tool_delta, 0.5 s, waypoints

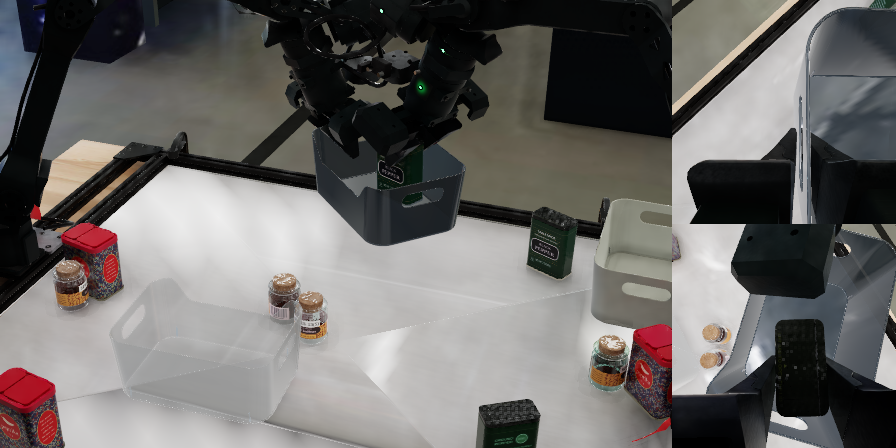R 82 564 1151, -29 90 31, 74 1 67, 32. L 19 614 1268, 35 93 11, 43 -6 -90, 2. Camera 762, 0 50 87, 100 0 0

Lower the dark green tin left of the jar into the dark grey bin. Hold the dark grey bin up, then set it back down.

R491500518500501500468 L500500500500500500498
